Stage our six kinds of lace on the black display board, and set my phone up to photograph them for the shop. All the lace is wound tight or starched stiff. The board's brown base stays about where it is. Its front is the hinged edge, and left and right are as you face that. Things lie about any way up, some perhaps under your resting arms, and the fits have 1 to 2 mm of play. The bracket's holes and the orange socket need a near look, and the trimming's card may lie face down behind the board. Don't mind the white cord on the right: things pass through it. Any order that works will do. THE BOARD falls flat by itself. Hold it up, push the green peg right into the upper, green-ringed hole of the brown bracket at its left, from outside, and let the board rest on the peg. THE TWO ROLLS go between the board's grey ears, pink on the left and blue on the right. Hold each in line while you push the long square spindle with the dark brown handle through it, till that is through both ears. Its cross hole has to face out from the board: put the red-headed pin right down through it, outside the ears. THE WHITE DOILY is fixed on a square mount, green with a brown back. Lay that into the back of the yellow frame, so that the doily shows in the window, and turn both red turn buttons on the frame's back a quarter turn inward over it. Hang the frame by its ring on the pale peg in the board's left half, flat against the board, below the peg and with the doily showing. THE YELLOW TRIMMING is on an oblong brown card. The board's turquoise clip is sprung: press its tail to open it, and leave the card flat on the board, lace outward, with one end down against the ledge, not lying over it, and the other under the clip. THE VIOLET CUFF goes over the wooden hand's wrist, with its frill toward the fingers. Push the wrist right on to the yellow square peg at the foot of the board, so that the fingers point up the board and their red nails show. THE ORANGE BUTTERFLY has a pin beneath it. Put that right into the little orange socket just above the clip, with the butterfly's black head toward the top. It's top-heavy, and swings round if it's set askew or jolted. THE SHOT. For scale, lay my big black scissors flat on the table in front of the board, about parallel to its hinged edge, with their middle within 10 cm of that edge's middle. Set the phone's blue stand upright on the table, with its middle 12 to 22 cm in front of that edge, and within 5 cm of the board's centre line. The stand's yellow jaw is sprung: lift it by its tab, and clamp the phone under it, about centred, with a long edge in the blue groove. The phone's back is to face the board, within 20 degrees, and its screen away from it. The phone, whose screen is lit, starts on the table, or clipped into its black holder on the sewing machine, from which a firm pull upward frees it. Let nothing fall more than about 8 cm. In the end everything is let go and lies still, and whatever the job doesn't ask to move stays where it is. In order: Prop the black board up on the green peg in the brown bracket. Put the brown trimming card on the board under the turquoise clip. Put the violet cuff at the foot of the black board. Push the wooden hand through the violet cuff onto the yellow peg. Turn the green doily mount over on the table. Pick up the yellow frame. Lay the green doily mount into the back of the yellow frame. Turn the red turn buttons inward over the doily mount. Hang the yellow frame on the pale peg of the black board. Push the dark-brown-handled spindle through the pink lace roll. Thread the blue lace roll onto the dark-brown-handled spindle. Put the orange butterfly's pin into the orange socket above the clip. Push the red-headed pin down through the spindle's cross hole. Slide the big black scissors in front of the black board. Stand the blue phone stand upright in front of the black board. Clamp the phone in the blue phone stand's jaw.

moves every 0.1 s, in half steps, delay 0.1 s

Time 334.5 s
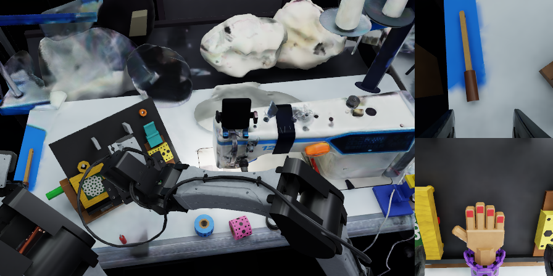C555 R455678354459566563583500555096 L386683344490575565599511502045

L485546491507484485500
L486538503507488489500
L487532511507490491500
L489536513507492491500
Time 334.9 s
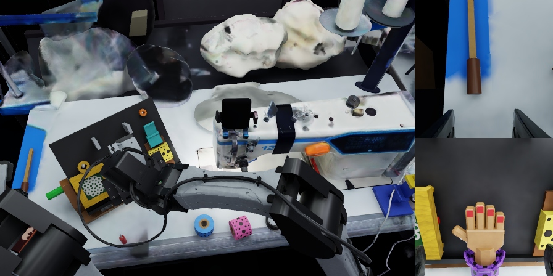C555 R455678354459566563583500555096 L384690343490574566599505510045

L493538511505494490500
L497530510503496492500
L499522510502498494500
L497516510
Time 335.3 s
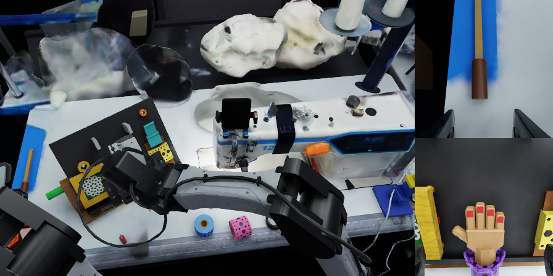C555 R455678354459566563583500555096 L382693344489574567599502514045

L495518510500498498500
L495520514
L493516515
L491516517500498500500
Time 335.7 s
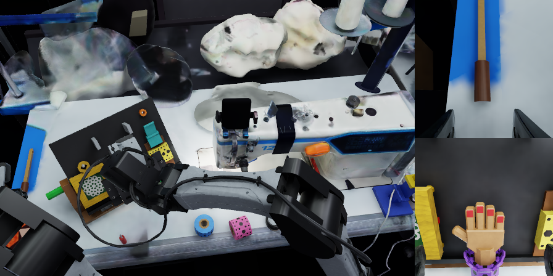C555 R455678354459566563583500555096 L381694345488573567599502515045

L491512513
L489508509
L489506507
L492508505
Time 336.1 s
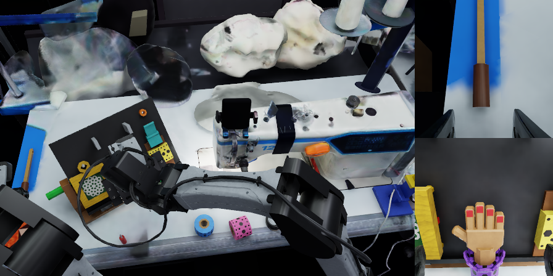C555 R455678354459566563583499555096 L381695346488573568599502515045

L492508505
L492508505
L494506506
L494502504
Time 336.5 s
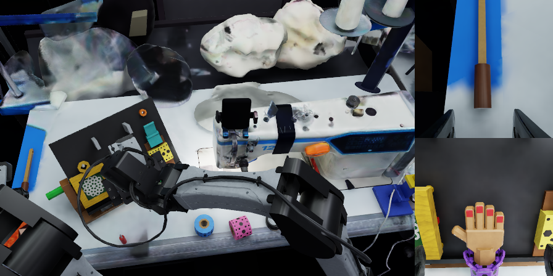C555 R455678354459566563583499555096 L381696346488573567599501516045

L496498502
hold
hold
hold
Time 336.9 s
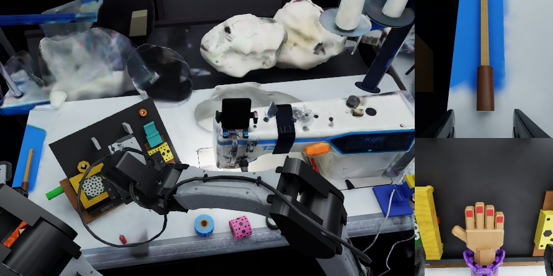C555 R455678354459566563583499555096 L380696347488573567599502516045

hold
L500508506
L499514514
L498520520
L498522522
L496518520
L495514518
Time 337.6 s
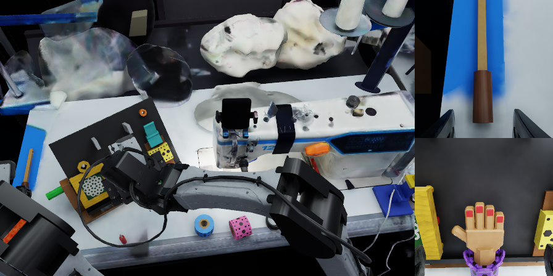C555 R455678354459566563583499555096 L380699349489574567599501515045

L493510515
L495508514
L495510514
L497512514
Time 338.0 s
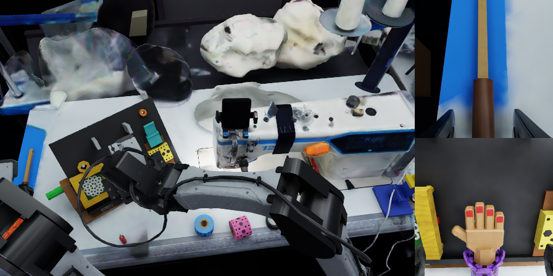C555 R455678354459566563583499555096 L380702352488574567599502515045

L497510512
L498504506
L498500504
L496498502
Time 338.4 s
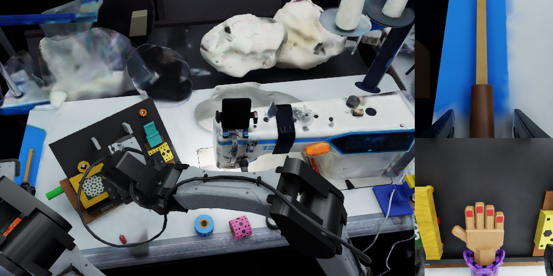C555 R455678354459566563583499555096 L380703353488574567599502516045

hold
hold
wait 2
L500500500500500500461
L500500500500500500461
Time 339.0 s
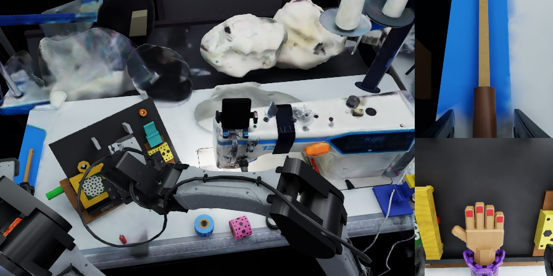C555 R455678354459566563583499555096 L379703353488573567599502516035

L500500500500500500482
L500500500500500500491
L500500500500500500491
L500500500500500500491
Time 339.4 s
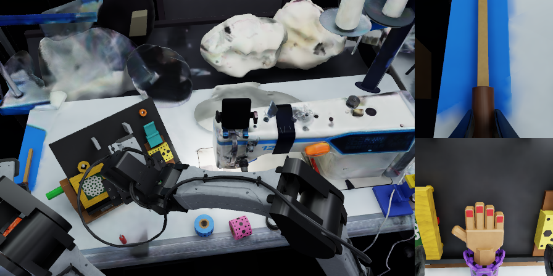C555 R455678354459566563583499555096 L379703353488573567599502516016

hold
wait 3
R504500494506494498460 L500490500
R511498489510488497460 L502480500
R522492480523480494460 L502466500
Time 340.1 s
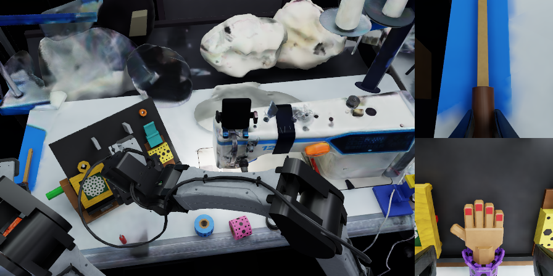C555 R456680354460566563583498556068 L379703353488573567599502516016

R524466476534472499480 L504454498
R516436473544466505489 L514428497500502500490
R506420474550464508500 L522402496500504500490
R489422485541472513500 L522406496
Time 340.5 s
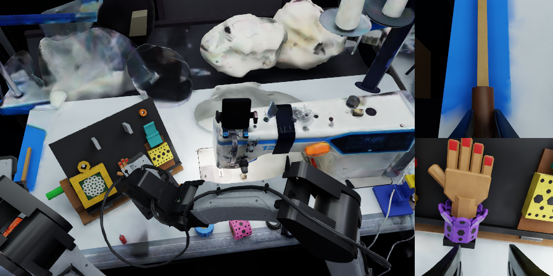C555 R465686350458564564574483565038 L379700353489574566599501516016

R487428489537474511500 L533400495500508502490
R491436489535476511500 L547406492498512500490
R499440484536476507500 L561408489494514496490
R493442487529480508500 L549424490496512498490
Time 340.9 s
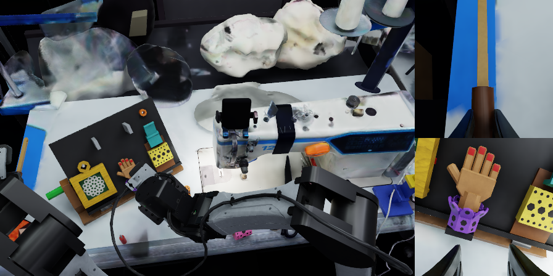C555 R467684347451555567565472570038 L382688353490574566599501514016

R489438489529480510500 L553422488498514498490
R493438489531478511500 L561422485496516498490
R501442484534476507500 L574414484496518496490
R495442486525480508500 L561422491498516498490
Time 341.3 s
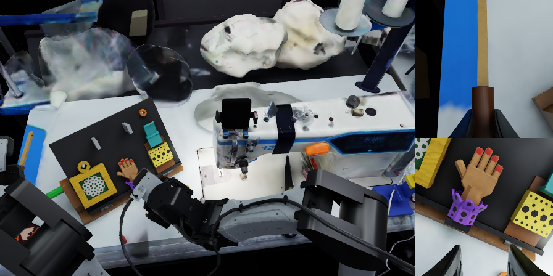C555 R469683346447549569557461572038 L387679353494576565600500509016

R489440487527478510500 L565420489500518498490
R489440485527476510500 L569422485498518496490
R495446482532472507500 L582418482496522494490
R491446485523478510500 L569428485498518496490
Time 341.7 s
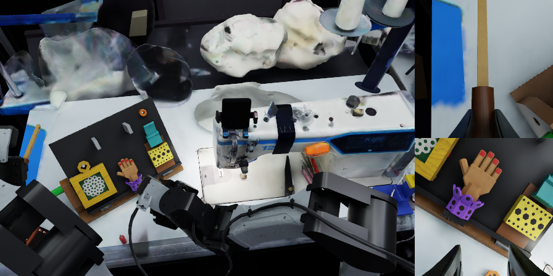C555 R472682345443543569550451572038 L394670352498578563600500502016

R489442487525476510500 L574426484500520496490
R491440489527474510500 L582430480499522492490
R497444488531472509500 L590424479497524492490
R499444488534470507500 L598416478497526492490
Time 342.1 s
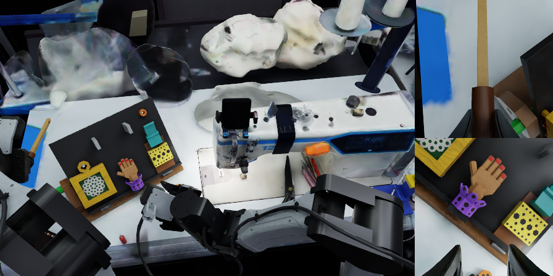C555 R473681343437539568541442571038 L401662351504579561600499495016

R499442488534468507500 L607418472497528492490
R497438488533468509500 L609422469495530490490
R491438489527474512500 L589444471497524490490
R493440487527472512500 L591452469495526488490
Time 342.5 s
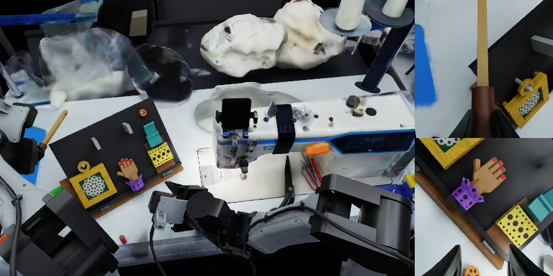C555 R476680342432533565530432567038 L412651350512581558599498483016

R497444488529470510500 L599458464493528487490
R505446486531468509500 L613452463493534487490
R497446488525474510500 L593456467497526490490
R495442486527472510500 L595468463497526490490
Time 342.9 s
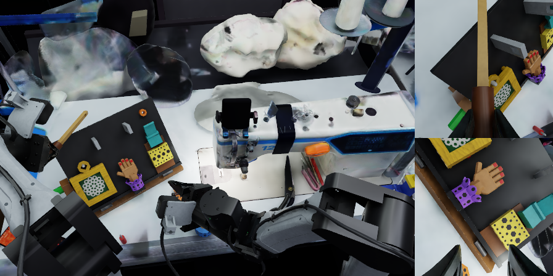C555 R479679342426529561522425562038 L422647348521583552596494472016

R499442486529468510500 L601482462495528490490
R509446485531466509500 L617490461493532487490
R513448487531464509500 L622510458491532485490
R511444483533460509500 L614524457491530485490
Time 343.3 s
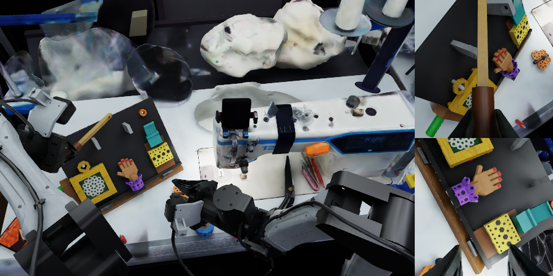C555 R482678342421525556514419557038 L434646346529584547591491459016

R510444481533458511500 L608534456491528487490
R502448478527464510500 L579520468495520490490
R502450476525464510500 L570524471499518492490
R508450477525462510500 L566532475500518494490
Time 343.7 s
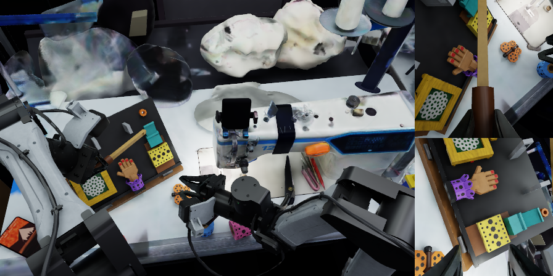C555 R486677343415522548506414550038 L447652342538584538585484449016

R516452479527458510500 L581546470497520492490
R510456481523466510500 L564528479500516494490
R498460478523464510500 L558530481500514494490
R490462475523464508500 L554534482502512494490
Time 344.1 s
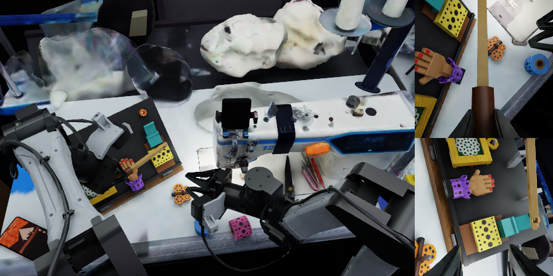C555 R489675344410518539501410544038 L456659340543585532579481442016

R490464479523466508500 L560540477498512494490
R491468487521470508500 L558534481498512494490
R487470487517476507500 L539516485500506494490
R485472489513480509500 L531512484502504494490
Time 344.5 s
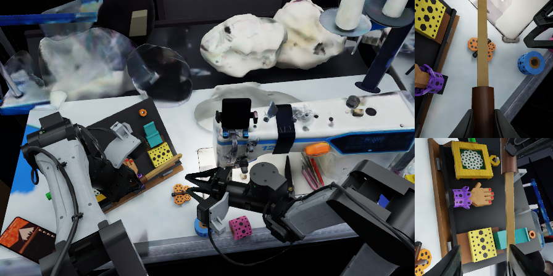C555 R489673343406516530497407537038 L463666338546585527575480437016

R483472489511484509500 L529512482500504494490
R485474491509488509500 L536514481498506494490
R485474493507490509500 L534510481498504494490
R486472495507492509500 L530508480498504494490
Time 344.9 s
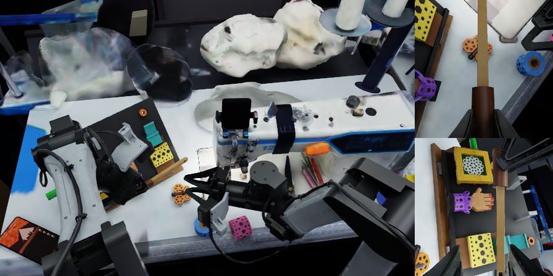C555 R489673342405514527496407535038 L466669338547585526573480435016

R486474497506492506500 L526506480498502494490
R484474499505492508500 L524502482498502494490
R482474499505492508500 L520498481498500494490
R480478498505492508500 L518494481498500494490
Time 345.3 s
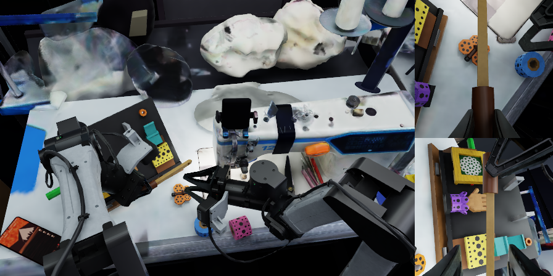C555 R488673343405514527497406535038 L468671338547585525572480434016

R478476498503494508500 L518494479498500494490
R480474496503492508500 L518494479498500494490
R482474495503492508500 L518494479498500494490
R486476495503494508500 L516496481498500494490
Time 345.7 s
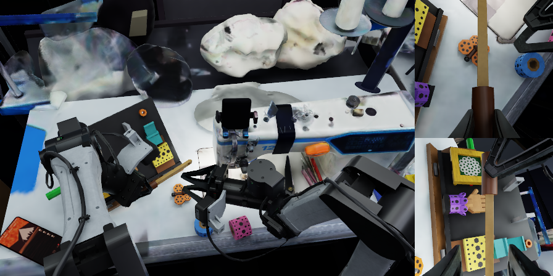C555 R487672343405513527497406534038 L468670338547584526573480434016

R489478493504494506500 L513496487498502494490
R489478493504494506500 L511500491496502494490
R489478493504494506500 L506500494
R489480493504494506500 L504500496
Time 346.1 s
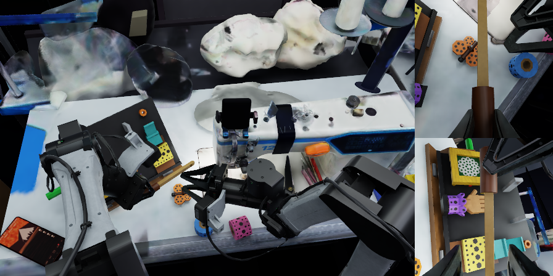C555 R487672343404513527497406534038 L469670336549584526572478434016

R492484495502494506500
R494490496
R498496496
hold
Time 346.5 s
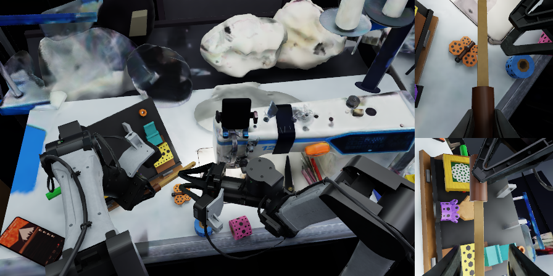C555 R485669343404509524499405533038 L470670336549583525572477434016

hold
R500504500
R500504502
R500504502
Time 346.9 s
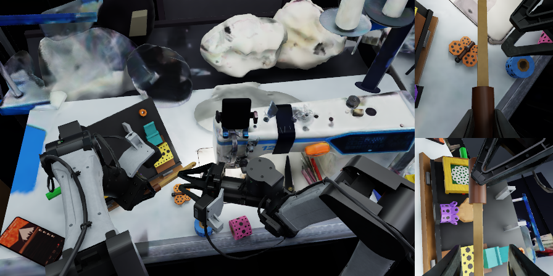C555 R485669342403509524499406533038 L470670336549583525572477434017

hold
hold
hold
hold
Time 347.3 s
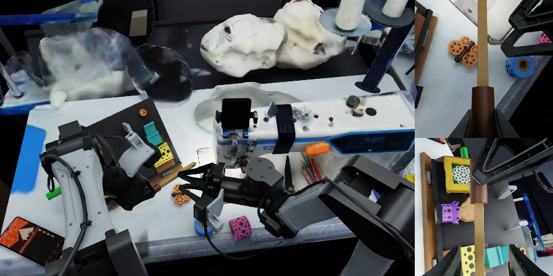C555 R485670342403509524499406533038 L470670336550583525571477434017

hold
R492502503
R482504505
R474506504
R472504504
R482502505
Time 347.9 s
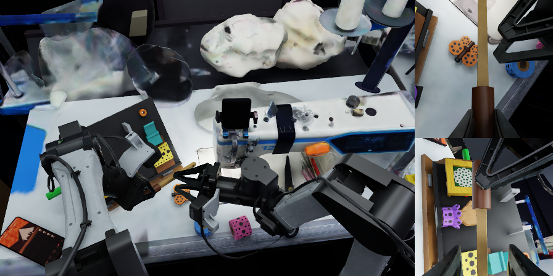C555 R482671342403510522498406533038 L470670336550583525571477434017

R485500507
R485502507
R483502507
R483502507
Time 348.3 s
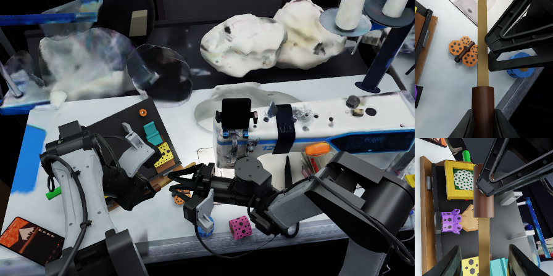C555 R479671343403510522498406533038 L470670336550583525571477434017

R483502507
R483502509
R487502507
R494500506
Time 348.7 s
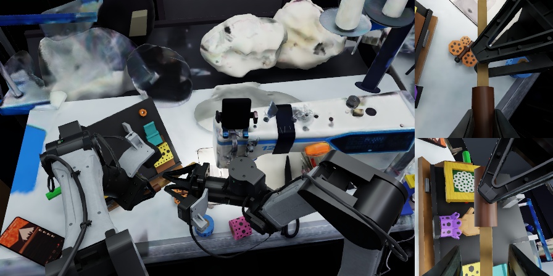C555 R476672343403510521498406533038 L470670336550583525571477434017

R500500504
hold
hold
hold
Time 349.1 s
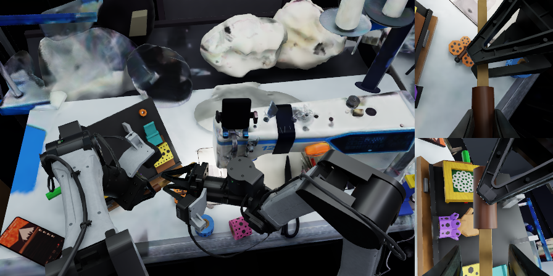C555 R476671343403510522498406533038 L470670336550583525571477434017

hold
hold
hold
hold
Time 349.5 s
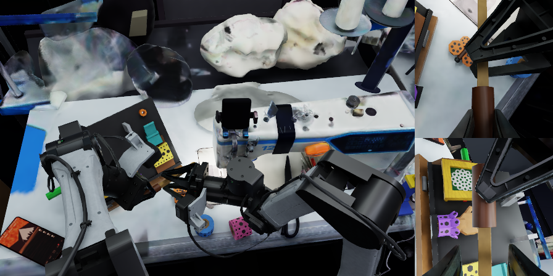C555 R476671344403510523499406533038 L470670336550583525571477434017

R500502500500498500462
R500502500500498500462
R500502498500498500483
R500500500500498500493
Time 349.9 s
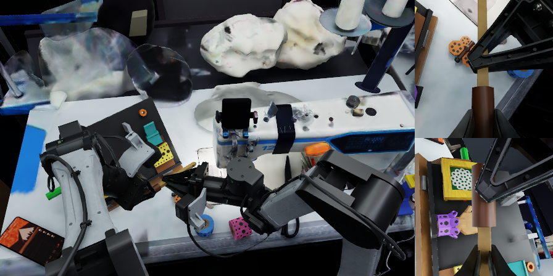C555 R476672344403509523499406533008 L470670336550583525571477434017

R500500500500500500492
R500500500500500500492
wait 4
L498500500500498500532
L498500500500498500532
L498500500500500500523
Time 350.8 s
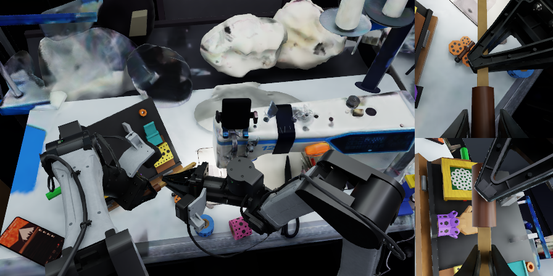C555 R476672344403509523499406533009 L470670336550583525571477434036

hold
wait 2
L492488497
L487476493
L473454486
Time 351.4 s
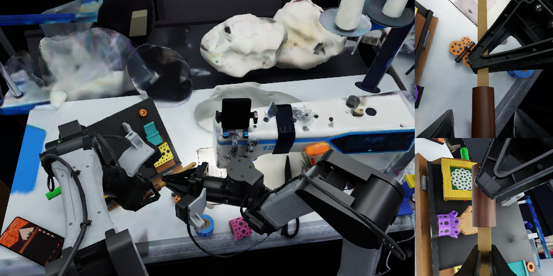C555 R476672344403509523499406533009 L470669336549583525571478433047

L464440475
L474454474
L492478473492502497500
L508498475490504495500
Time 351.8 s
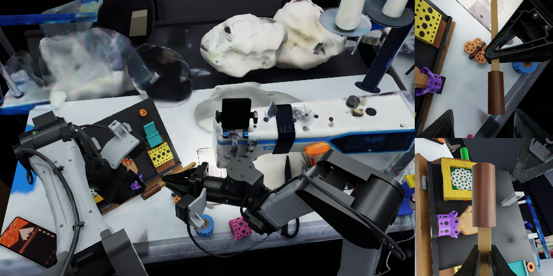C555 R476672344403509523499406533009 L463660336547583529573481434047

R498498496498506500492 L506502480494496494500
R495496492496512502492 L499502486501488492500
R491494483494524504492 L491500487507476487500
R492490477494536504492 L489498489515466483500
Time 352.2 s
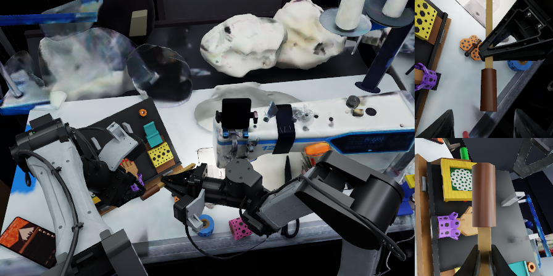C555 R475672343404510525499406534009 L463660334548583528574479436047

R496484478492544505492 L488492495522460480500
R499472486493550509492 L490488501524458478500
R506466500495548512492 L488488503524456476500
R513472509495544512492 L488488505522456474500
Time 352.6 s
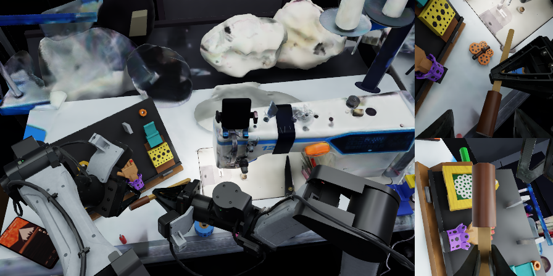C555 R471672336408511539505407538009 L460660332547576544583478450047

R517478515497534508492 L488488501520456470500
R519478516499524508492 L488488501519458467500
R515478513502514506492 L490488499517458465500
R511478507502508506492 L492490497515460463500
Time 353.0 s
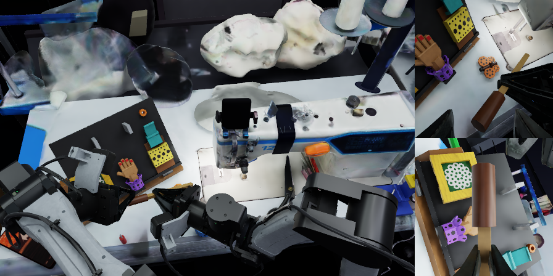C555 R471672337415511551511408538009 L457659331544566561590470468047

R510478503504504506492 L494490494511460463500
R508478501504504506492 L494490494509462461500
R508480501504502506492 L497492492505462460500
R504484500 L499494492503464458500
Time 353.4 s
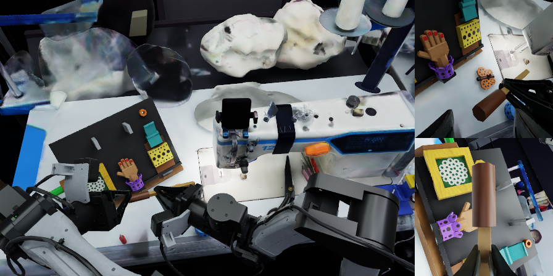C555 R472671338416509553514408537009 L456659329540557571589456485047

R502490498 L501496490501464456500
L503498488501464456500
L505500486499466456500
L507500487498466456500
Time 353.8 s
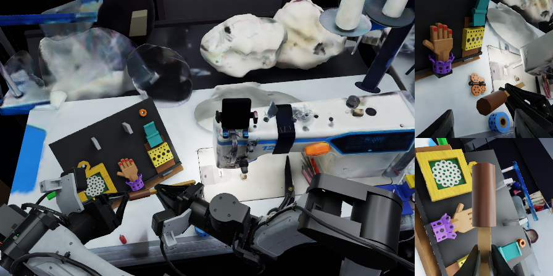C555 R473669338416507554516408536009 L455659327537551578579439502047

L509500487496468454500
L511502485494468451500
L513504485494468451500
L515506483492470449500
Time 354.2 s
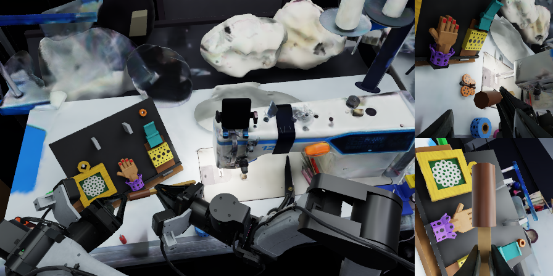C555 R473669338416507554516408536009 L455659324532547582565426516047

L519506483490470449500
L521506484490470447500
L525510486490470447500
L527512490490470445500
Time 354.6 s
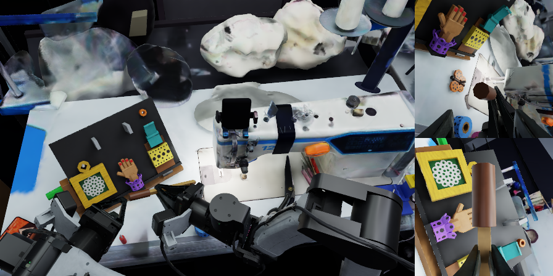C555 R473669338416507554516408536009 L457660322529545585545416529047

L524514500492476453500
L517512507495482461500
L511510513498486472500
L507506515499492482500
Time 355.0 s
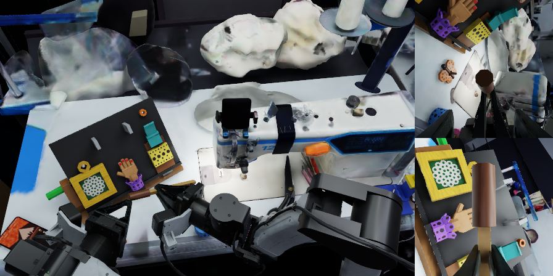C555 R473669338416507554516408536009 L461661321528543586524410537047

L503506514501494488500
L501506514503496492500
L501508512502496496500
L501506512
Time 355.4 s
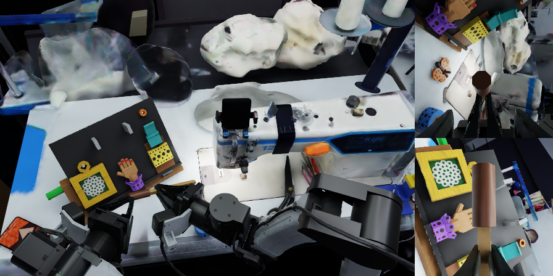C555 R473669338416507554516408536009 L462662323529542586518409538047

L499506512
L497506510
L496510506
L496510504
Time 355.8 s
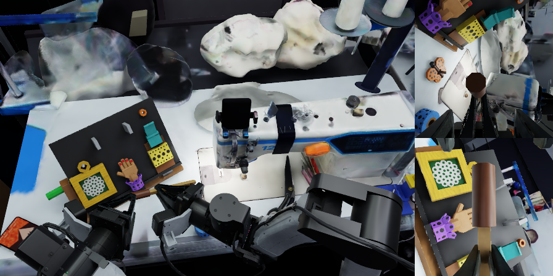C555 R473669338416507554516408536009 L463661325529540587517409537047

L496512502
L496512500
L496512500
L498510500
